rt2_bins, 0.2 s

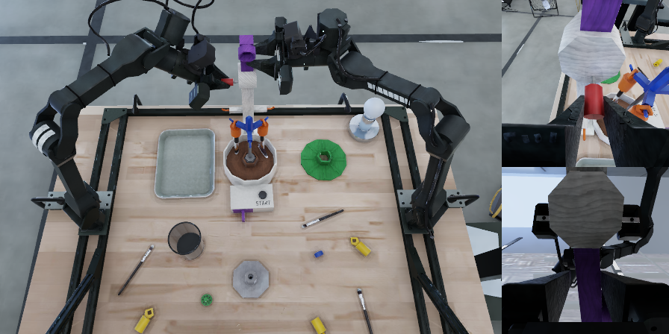R 292 9 368, -4 100 -1, -100 -4 -2, 32. L 286 76 282, 4 -82 -57, -100 -4 0, 18. Camera -294 4 1020, 42 1 -91, 0 -100 -1

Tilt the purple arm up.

0 127 124 128 129 124 127 100 128 128 128 128 128 128 129
